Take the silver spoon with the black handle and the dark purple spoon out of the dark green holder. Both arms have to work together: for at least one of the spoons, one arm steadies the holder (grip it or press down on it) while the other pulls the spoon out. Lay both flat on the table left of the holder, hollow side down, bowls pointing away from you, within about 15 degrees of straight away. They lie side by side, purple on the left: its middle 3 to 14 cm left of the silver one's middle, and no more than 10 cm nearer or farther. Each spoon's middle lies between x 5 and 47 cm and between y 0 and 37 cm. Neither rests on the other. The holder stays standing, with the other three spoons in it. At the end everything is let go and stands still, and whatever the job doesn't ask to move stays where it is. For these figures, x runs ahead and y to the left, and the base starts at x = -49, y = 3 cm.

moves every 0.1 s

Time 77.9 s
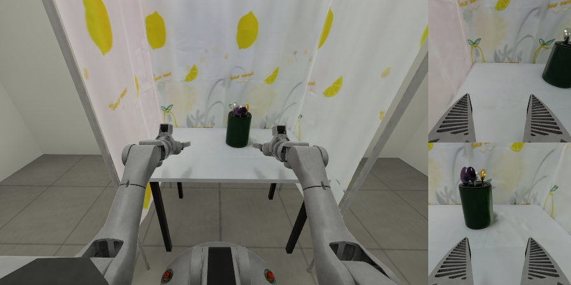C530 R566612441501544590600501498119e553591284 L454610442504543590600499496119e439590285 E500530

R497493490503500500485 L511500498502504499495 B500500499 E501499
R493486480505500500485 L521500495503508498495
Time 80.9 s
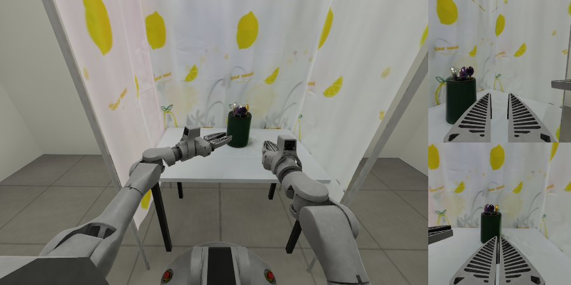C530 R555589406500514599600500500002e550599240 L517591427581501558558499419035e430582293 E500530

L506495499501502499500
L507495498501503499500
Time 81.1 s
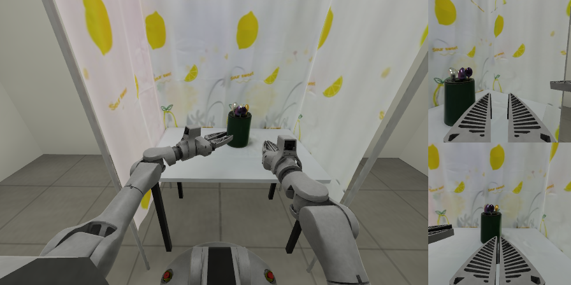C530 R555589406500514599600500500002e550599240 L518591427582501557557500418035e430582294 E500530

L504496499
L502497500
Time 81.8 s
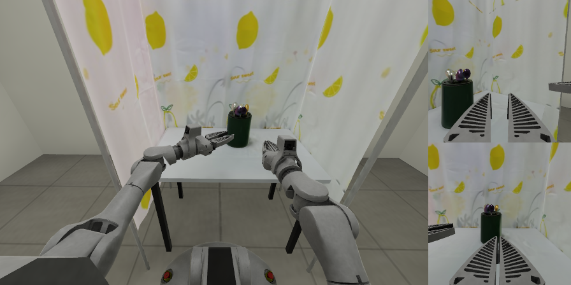C530 R555589406500514599600500500002e550599240 L519590427583500556556500417035e430581295 E500530

B515500500
B518500500
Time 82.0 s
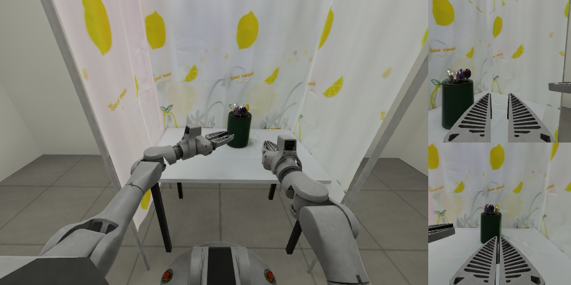C530 R550591405500514599600500500002e545600238 L515591425583500555555500417035e425583294 E500530

B520500500
B521500500
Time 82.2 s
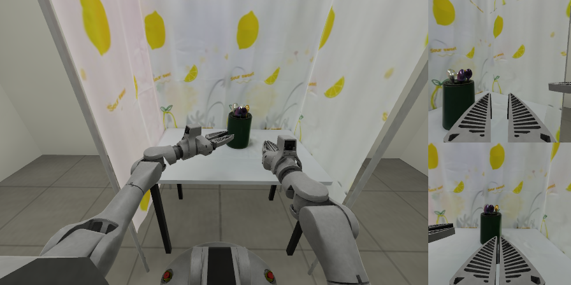C530 R554590405501514599600500499002e547599238 L519590425583500555555500417035e428582294 E500530

B521500500
B521500500
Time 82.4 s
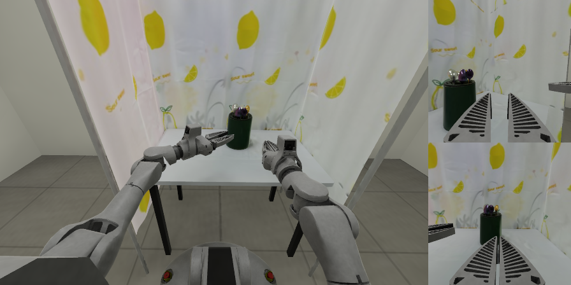C530 R555590405501514599600500499002e549600239 L520591426584500555555500416035e429583295 E500530

B521500500
B521500500
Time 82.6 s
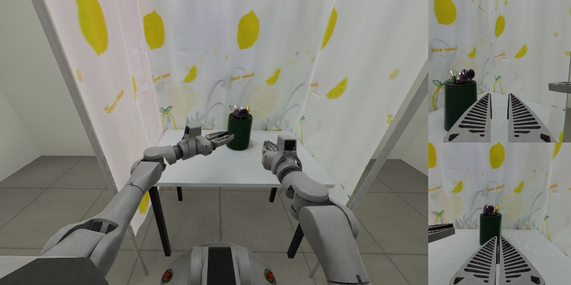C530 R553592405501514599600500499002e547602239 L518593426584500555555500416035e428584295 E500530

B521500500
B522500500
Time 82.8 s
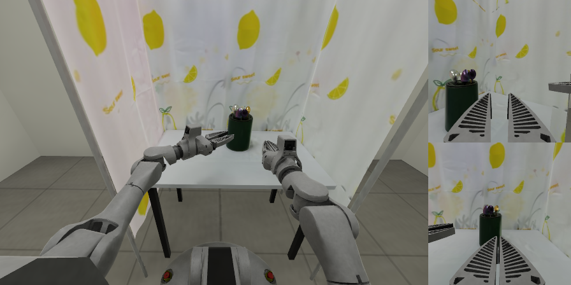C531 R554597408500514599600500500002e548606241 L518598428583500555555500417035e428589297 E500530

B522500500
B522501500
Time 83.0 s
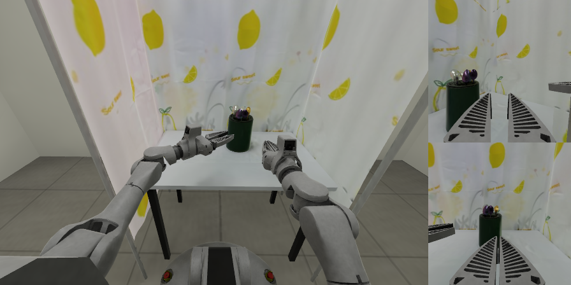C530 R554591405500514599600500500002e548601238 L519592425583500555555500417035e429583294 E500530

B522501500
B521501500
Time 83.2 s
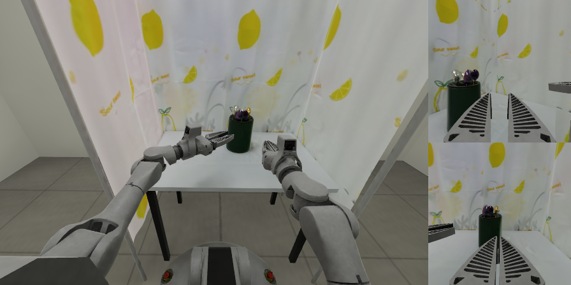C530 R552590411500514599600500500002e546599244 L517590431583500555555500417035e426582300 E500530

B521501500
B521501500
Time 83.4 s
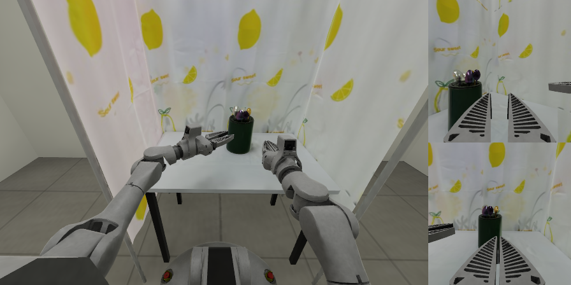C530 R552590411500514599600500500002e546599244 L517590431583500555555500417035e426582300 E500530

B521501500
B521501500
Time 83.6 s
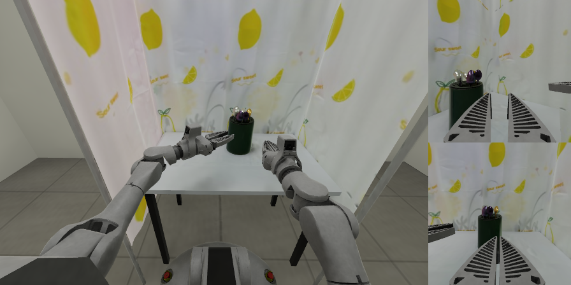C530 R554589406501514599600500499002e547598240 L519590427584500555555500416035e428581296 E500530

B521501500
B521501500
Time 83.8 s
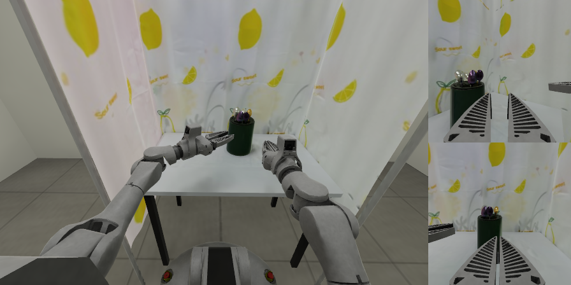C530 R553591406500514599600500500002e547601239 L518592426583500555555500417035e428584295 E500530

B522501500
B522501500
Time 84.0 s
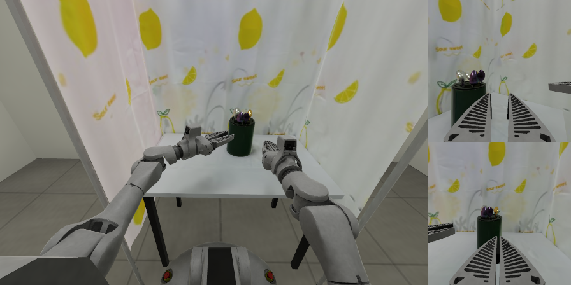C530 R552588403499514599600500501002e549598237 L516589423582500557557500418035e429580290 E500530

B522501500
B522501500
